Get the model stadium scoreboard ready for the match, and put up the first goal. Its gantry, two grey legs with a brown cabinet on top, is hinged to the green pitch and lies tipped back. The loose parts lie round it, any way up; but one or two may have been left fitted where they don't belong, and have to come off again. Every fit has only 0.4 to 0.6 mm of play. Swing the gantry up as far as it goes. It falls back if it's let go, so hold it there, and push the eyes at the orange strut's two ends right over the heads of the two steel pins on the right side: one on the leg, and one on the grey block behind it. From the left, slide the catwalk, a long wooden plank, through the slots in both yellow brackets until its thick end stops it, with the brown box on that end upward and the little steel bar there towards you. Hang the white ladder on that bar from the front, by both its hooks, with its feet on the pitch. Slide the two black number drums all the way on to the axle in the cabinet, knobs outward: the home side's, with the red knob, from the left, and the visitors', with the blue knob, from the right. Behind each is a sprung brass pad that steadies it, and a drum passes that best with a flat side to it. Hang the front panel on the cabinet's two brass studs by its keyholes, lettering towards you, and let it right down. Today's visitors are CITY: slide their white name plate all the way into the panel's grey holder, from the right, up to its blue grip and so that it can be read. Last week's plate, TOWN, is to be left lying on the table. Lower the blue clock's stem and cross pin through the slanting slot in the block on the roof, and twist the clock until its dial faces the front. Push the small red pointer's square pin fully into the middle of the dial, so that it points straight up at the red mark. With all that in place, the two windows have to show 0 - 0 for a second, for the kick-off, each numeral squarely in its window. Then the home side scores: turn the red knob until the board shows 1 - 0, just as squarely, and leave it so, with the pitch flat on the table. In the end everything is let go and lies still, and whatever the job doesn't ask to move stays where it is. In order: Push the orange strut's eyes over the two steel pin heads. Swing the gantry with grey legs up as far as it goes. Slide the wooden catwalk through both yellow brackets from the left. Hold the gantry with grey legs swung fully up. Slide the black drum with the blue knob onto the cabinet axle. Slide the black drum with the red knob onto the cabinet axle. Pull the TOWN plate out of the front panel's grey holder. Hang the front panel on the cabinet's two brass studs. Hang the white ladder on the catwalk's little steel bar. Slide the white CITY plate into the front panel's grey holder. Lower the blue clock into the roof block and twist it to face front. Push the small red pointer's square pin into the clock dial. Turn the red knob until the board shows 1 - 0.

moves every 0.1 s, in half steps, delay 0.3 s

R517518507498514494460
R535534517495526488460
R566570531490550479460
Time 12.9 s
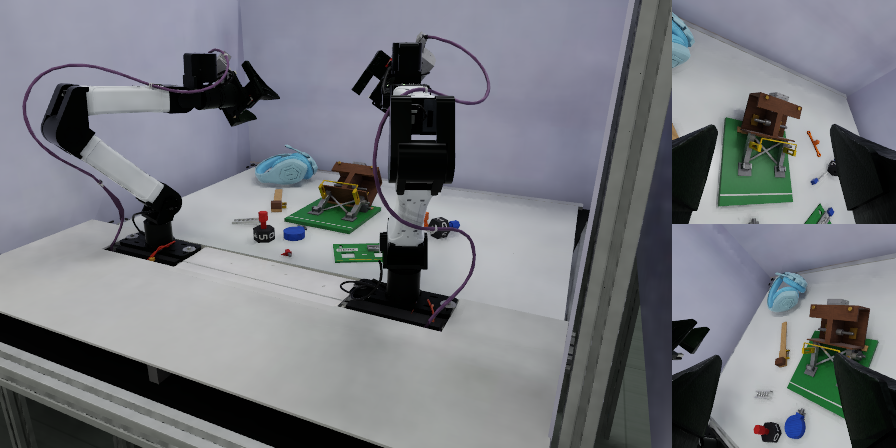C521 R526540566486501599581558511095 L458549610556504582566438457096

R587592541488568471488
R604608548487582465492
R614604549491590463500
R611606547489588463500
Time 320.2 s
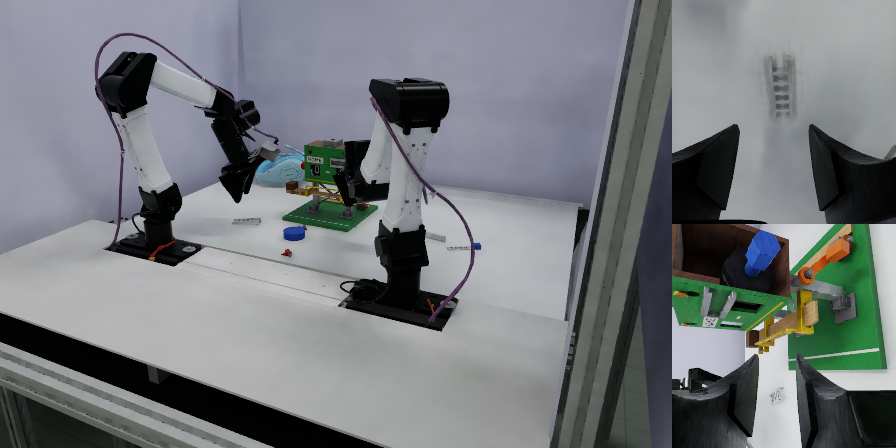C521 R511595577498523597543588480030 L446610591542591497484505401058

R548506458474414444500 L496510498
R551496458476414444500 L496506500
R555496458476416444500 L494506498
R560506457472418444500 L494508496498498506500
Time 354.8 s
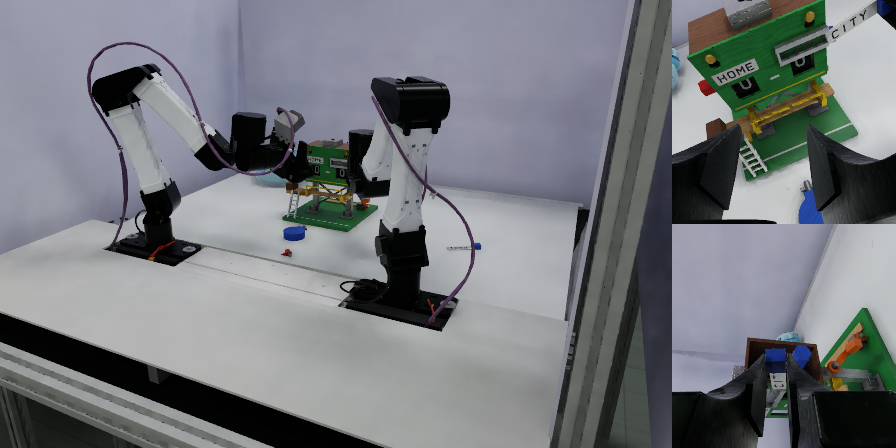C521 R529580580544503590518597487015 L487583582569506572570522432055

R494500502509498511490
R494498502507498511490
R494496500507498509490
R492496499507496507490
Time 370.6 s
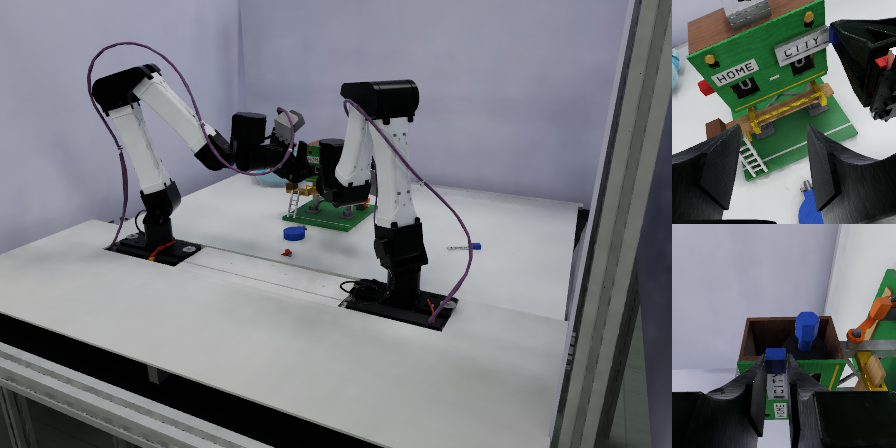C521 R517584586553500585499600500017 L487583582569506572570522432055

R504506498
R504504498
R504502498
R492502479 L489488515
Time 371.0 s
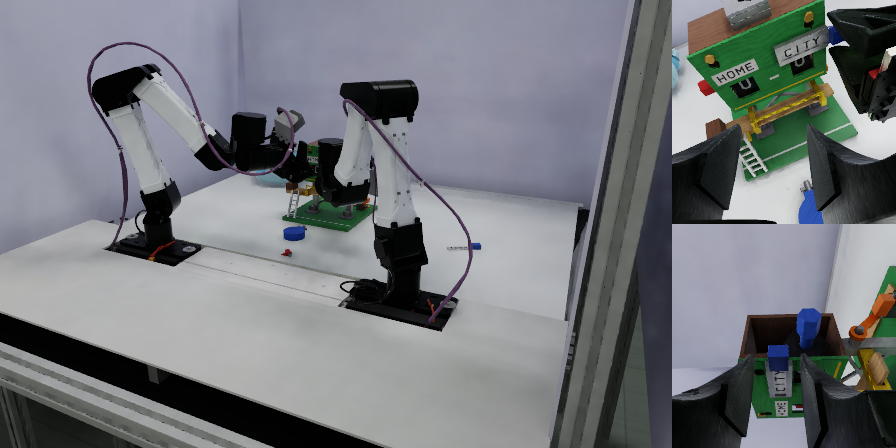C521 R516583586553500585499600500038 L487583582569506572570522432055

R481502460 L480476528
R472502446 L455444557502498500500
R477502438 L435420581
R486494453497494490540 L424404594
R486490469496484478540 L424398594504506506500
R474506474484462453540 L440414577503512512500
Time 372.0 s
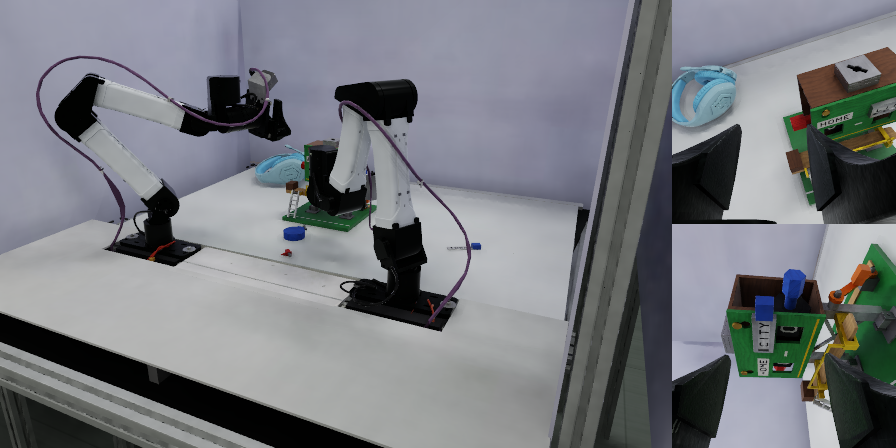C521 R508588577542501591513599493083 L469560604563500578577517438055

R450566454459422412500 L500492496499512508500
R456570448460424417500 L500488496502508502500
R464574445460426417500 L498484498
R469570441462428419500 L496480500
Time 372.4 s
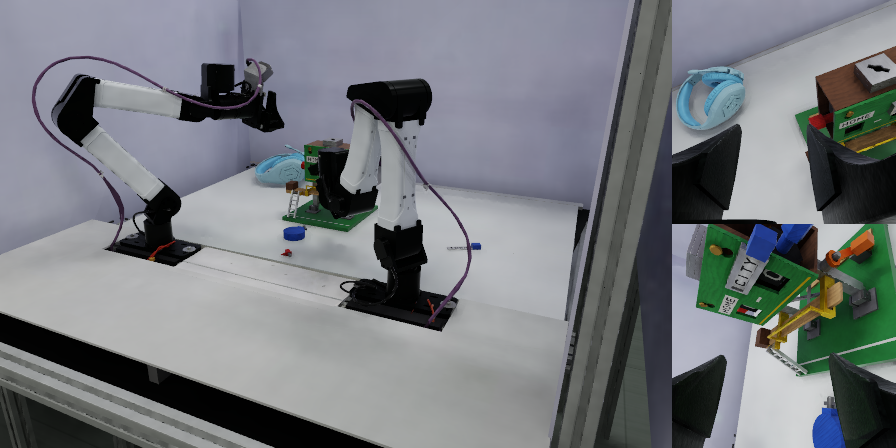C521 R500593573510508599551585488087 L467559608567506574572520434055

R472562444464430421500 L496480502
R472548450466430425500 L496480502
R471532458470432429500 L496482502
R471526458472432430500 L498490502
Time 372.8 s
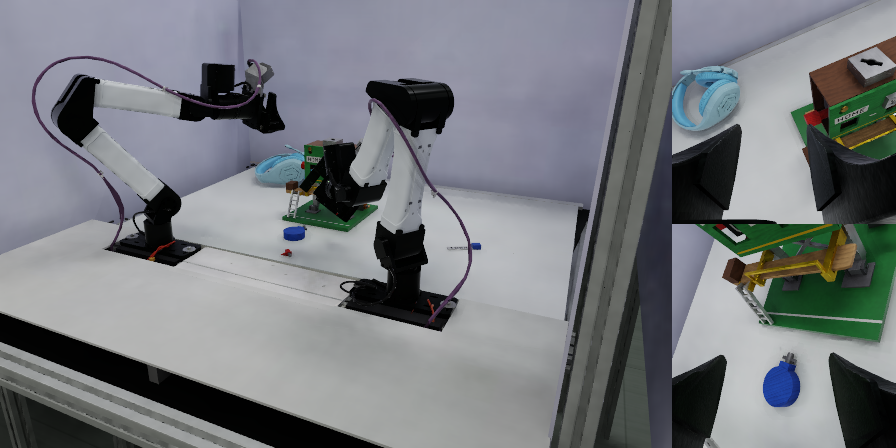C521 R495601567484527595580559497087 L467559608569507572570521432055

R474528454472432430500
R473524458473434432500
R469518463475436436500
R451502486486444451500
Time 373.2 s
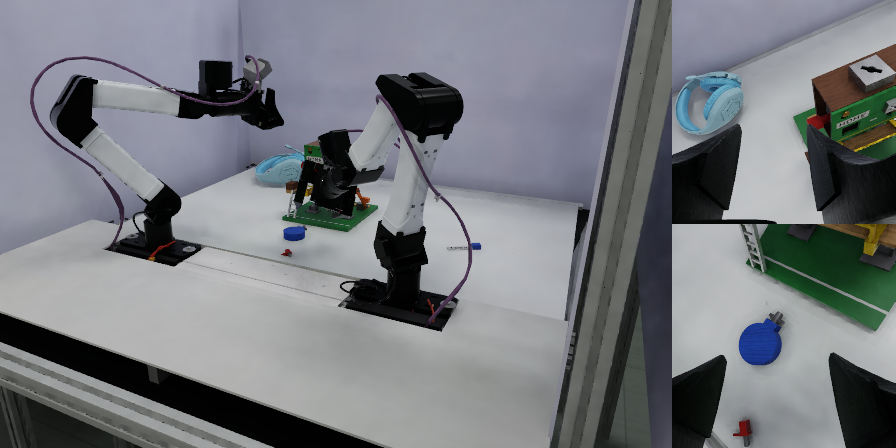C521 R490605562469548582593532517087 L466556608569505572570521432055

R439484507497452466500
R448498518500468480500
R462518521501478488500
R483544513497488490500
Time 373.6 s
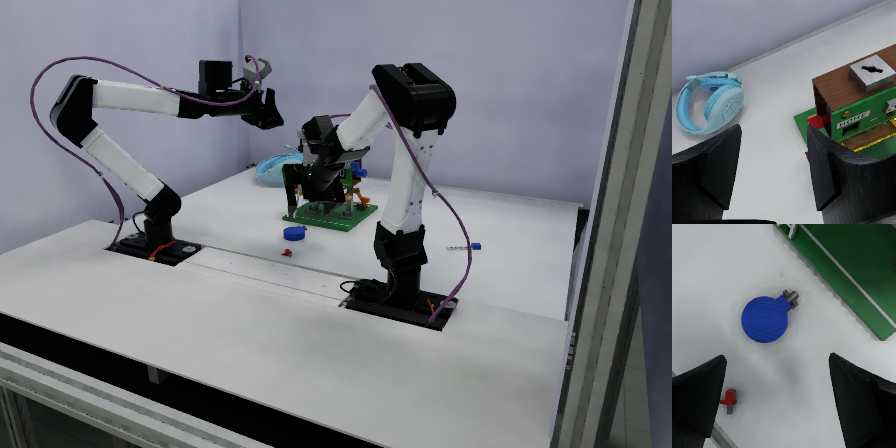C521 R484606560464565566591509541087 L466557608569505572570521432055

R493554507495494492500
R493528509
R491502513506498502500
R489486513507498507500
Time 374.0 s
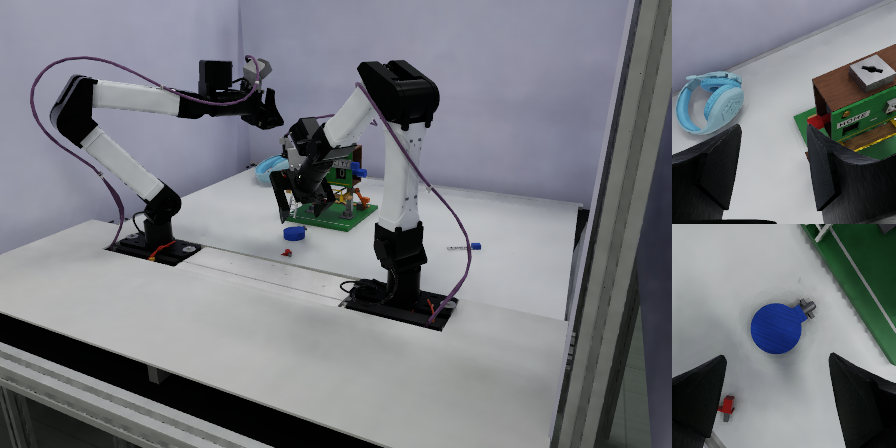C521 R480611561464572559587503550087 L466557608569505572570521432055

R489484513509498507500
R491484513507498507500
R491484511507498507500
R491488509508498505500
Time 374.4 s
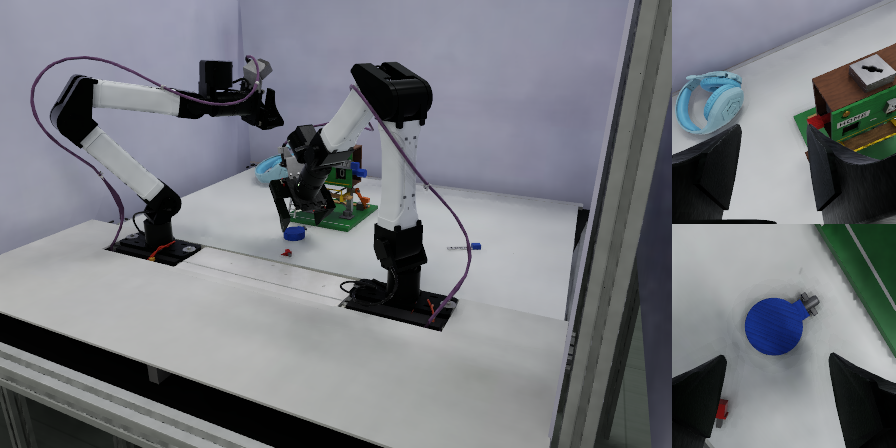C521 R480615561465574557586502550087 L467557608569505572570522432055

R494490506506498504500
R496492504
hold
hold
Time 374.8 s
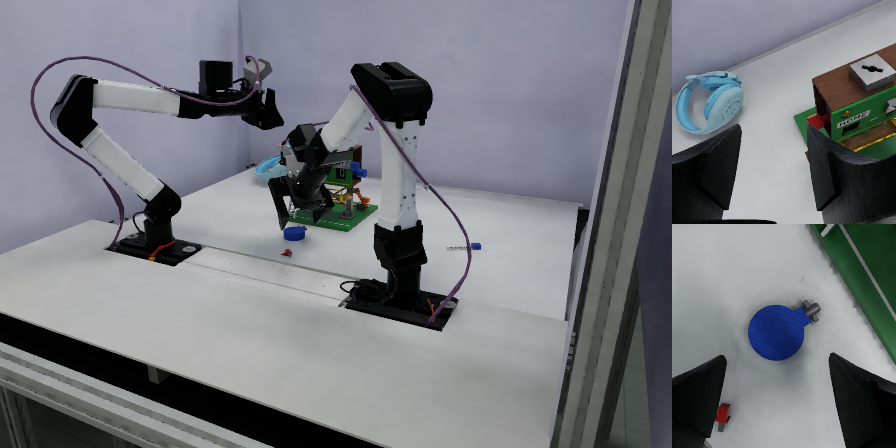C521 R479613562463572559586502551087 L467557608569505572570522432055

R502500496
R504500496
R504500496
R502500496
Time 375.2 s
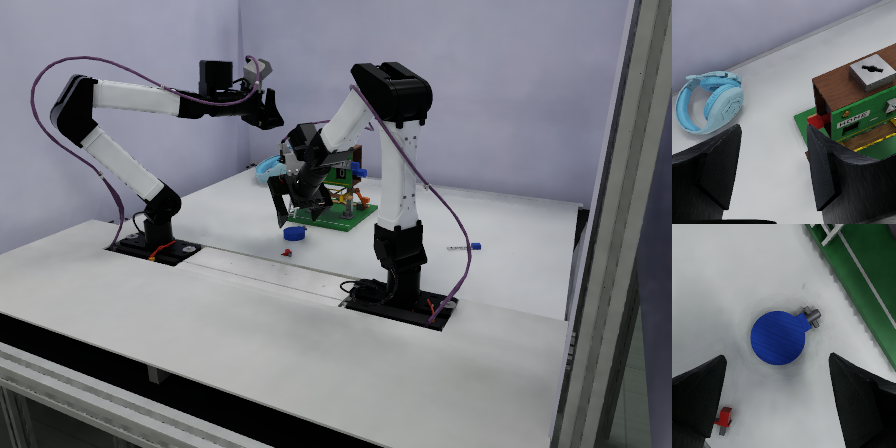C521 R478613563462571560586503551087 L467557608569505572570522432055

R502500496
hold
hold
hold
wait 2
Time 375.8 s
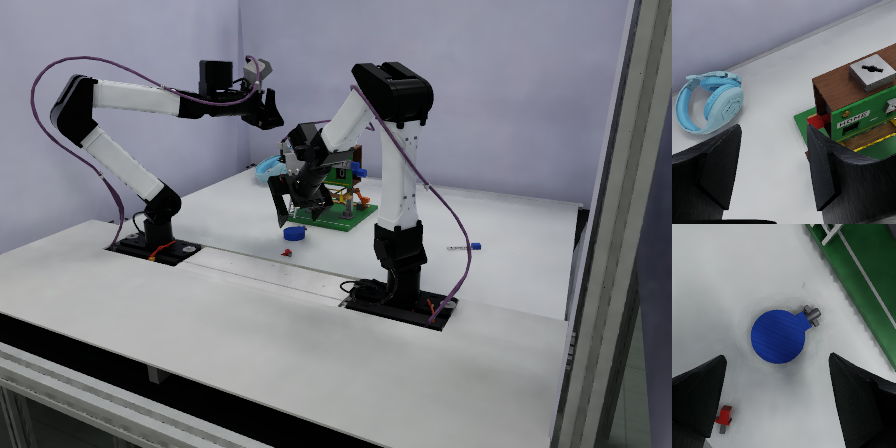C521 R478613563462571560586503551087 L467557608569505572570522432055

R498514504
R495526510
R493534513500502500500
R489544515
R491546515
R491542515
R493532515
R493526513
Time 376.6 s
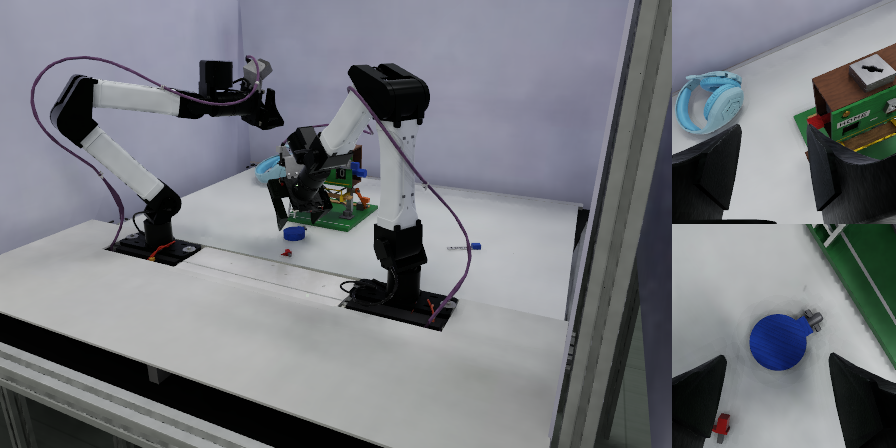C521 R478616564462570560586503551087 L467557608569505572570522432055

R493524511
R495524510
R497524508
R498520506
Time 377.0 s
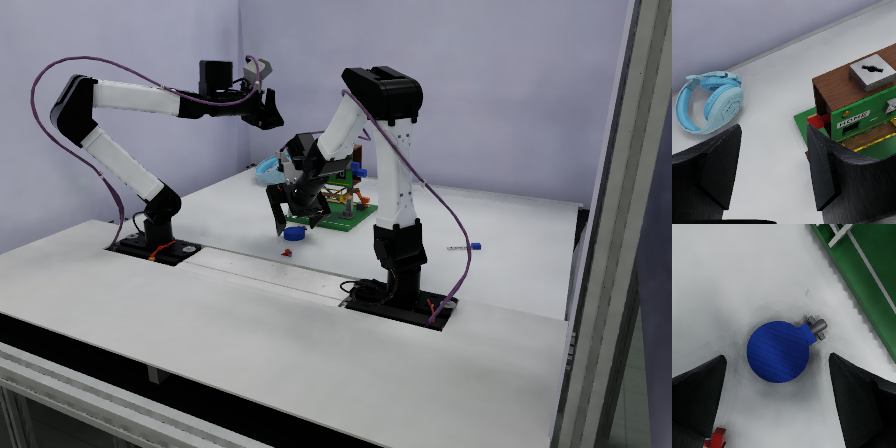C521 R477619565462570560586503551087 L467557608569505572570522432055

R500516506
R500516504
R500516504
R500516504
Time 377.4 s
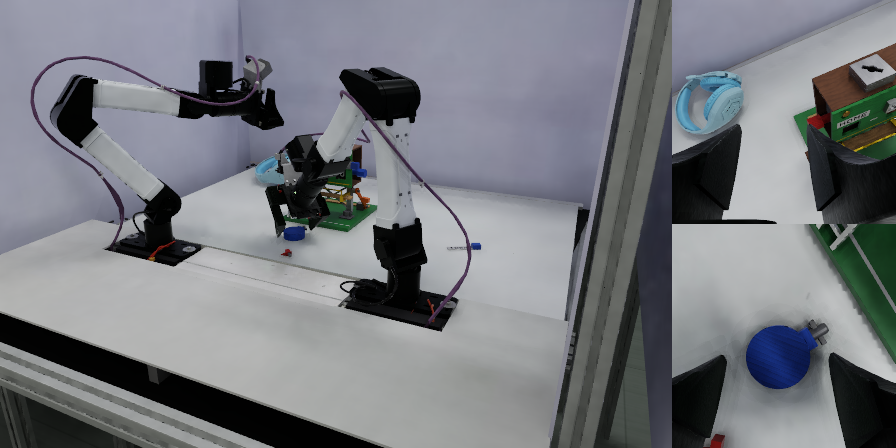C521 R476620566461570560586503551087 L467557608569505572570522432055

R500516502
R500508504
hold
hold
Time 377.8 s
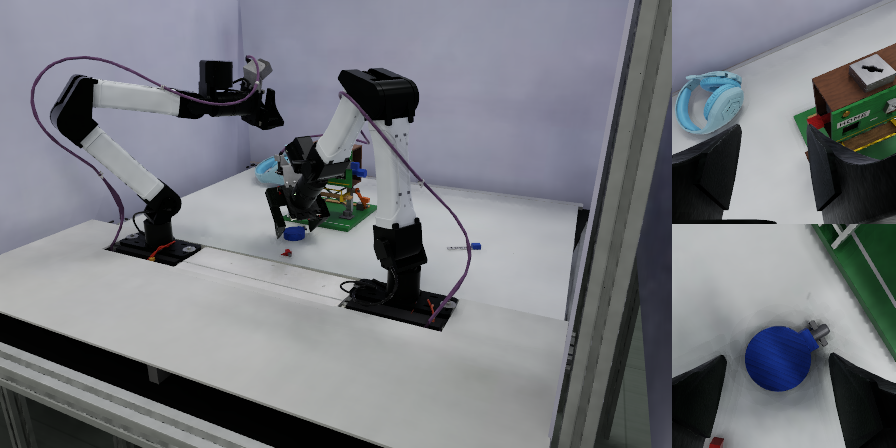C521 R476621566462571560586503551087 L467557608569505572570522432055

hold
R500498502500500502460
R500498502500500502460
R500498502500500502460
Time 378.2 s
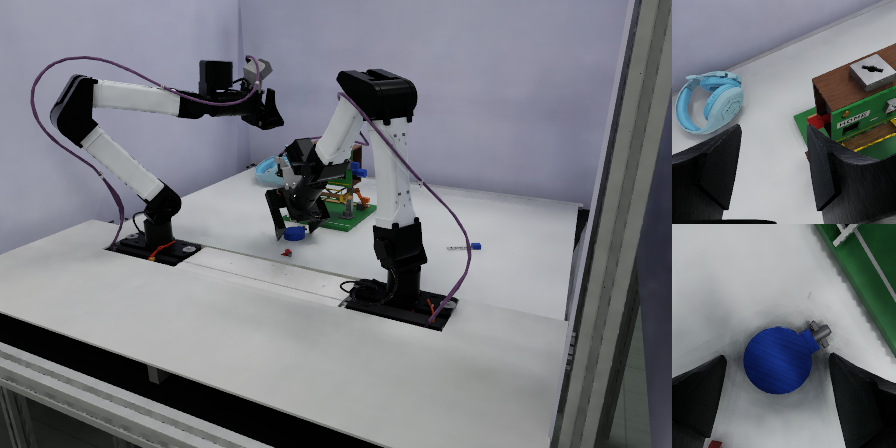C521 R476622566462571560586503551087 L467557608569505572570522432055

R500498502500502502485
R500498502500502502485
R500498502500502502485
R504482496496500500490 L503494492504508496527
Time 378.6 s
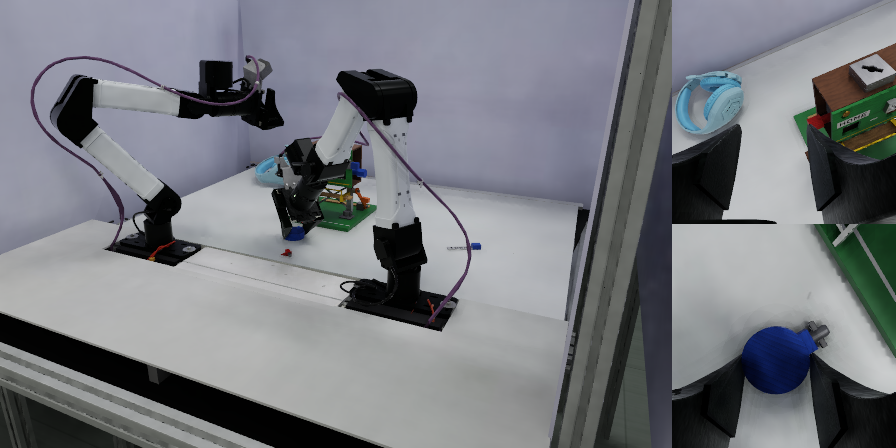C521 R476622566462571560586503551053 L467557608569505572570522432055

R507468489 L503486486509518493527
R531454458486496499490 L504466472520536481520
R556440430480496500490 L501448460528552474500
R579416396469494510490 L505438442534564471500
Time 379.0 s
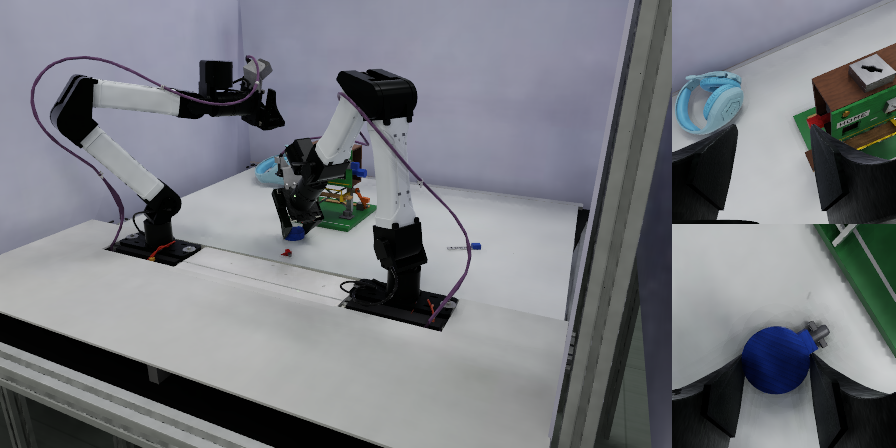C521 R476622566462571560586503551053 L467557608569505572569521431071

R593414363459492517490 L512428427538570471500
R591400367453498530490 L531436412536568473500
R582388382453502540490 L542450401532564476500
R560368423452512554490 L559478394524552482500
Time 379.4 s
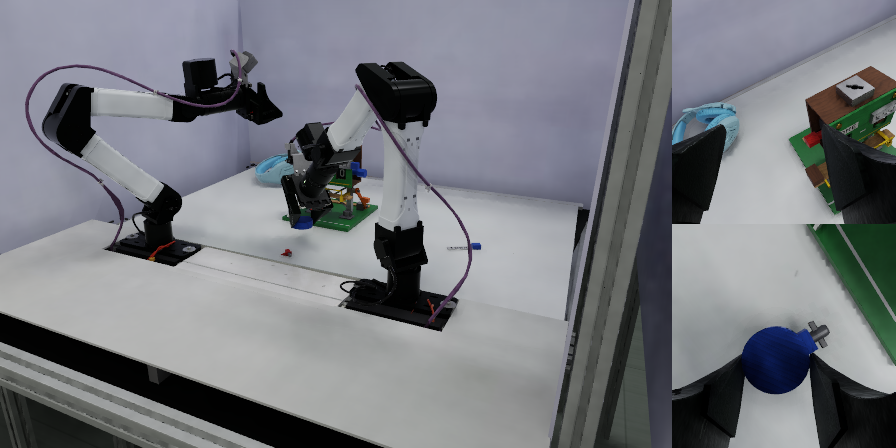C521 R484610560459572556586509550053 L464548606580488559560522423081

R539340459455520565490 L571500393515540485500
R516322503456526575490 L580526402509526491500
R500318526457530581490 L576542424504512494500
R482332547453530585490 L557548464
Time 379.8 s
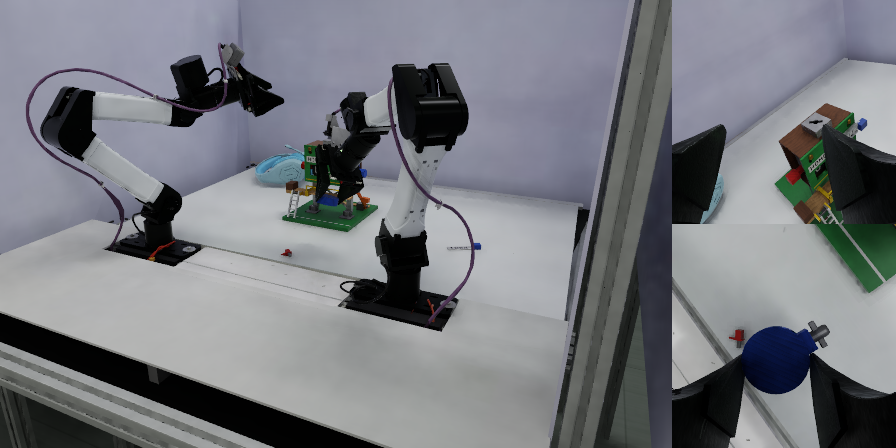C521 R499591552450570550586533539053 L470538593590470532540529413081

R469346562449528586490 L537544489500486498500
R454358573451524584490 L511528507500484498500
R445364582457522581490 L497514510502486496500
R442390574464516569490 L493510509502490498500
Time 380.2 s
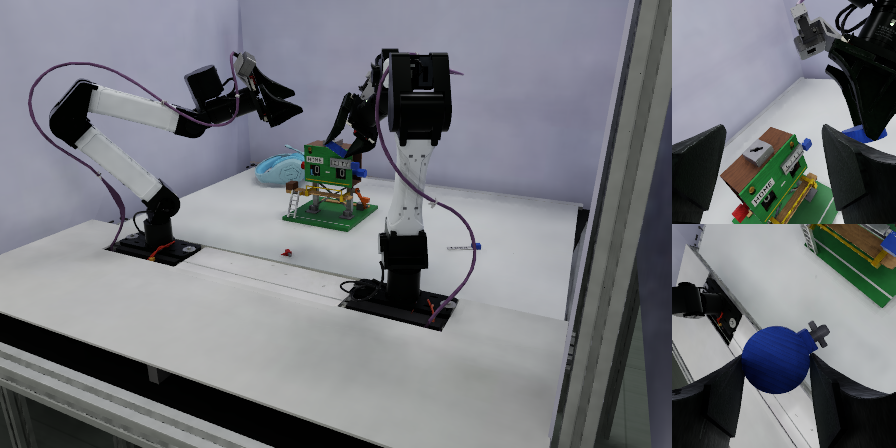C521 R504563563438556554574566517053 L483542577593467516527530408081

R442406568473510556490 L495516508500492500500
R448434546483502541490 L498520504
R450454526490496527490 L498522502
R461468505495494518490 L498522500
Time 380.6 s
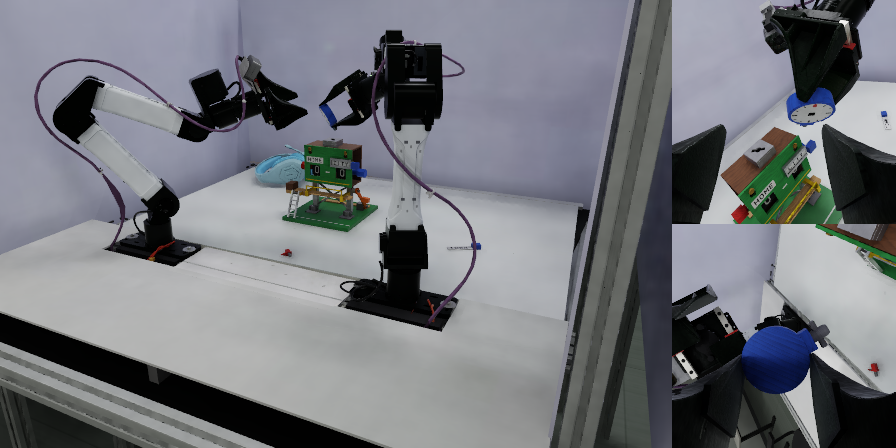C521 R500548578429543555548588492053 L484542578591465521532530410081

R472470494499494512490 L498516500
R481470492503494508490 L498506500
R483470491506492506490
R483474489508492505490
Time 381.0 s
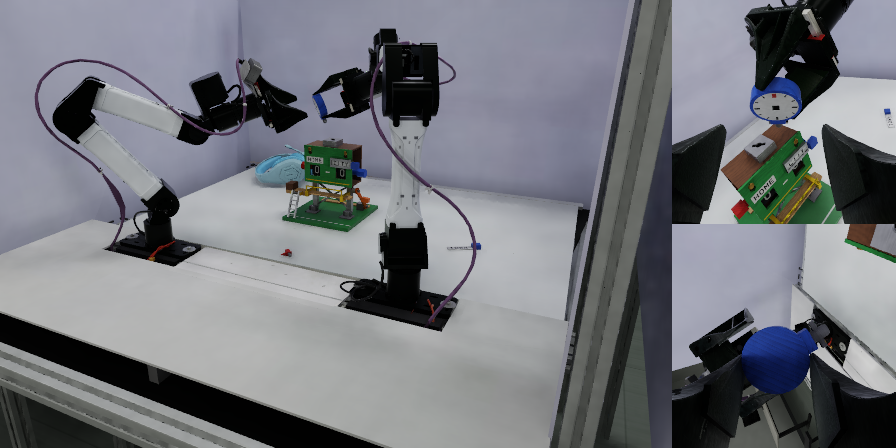C521 R496545585425539554536592483053 L484545579591466523533530411081

R483474489508492505490
R485478489506492502490
R491482491504494502490
R496486494
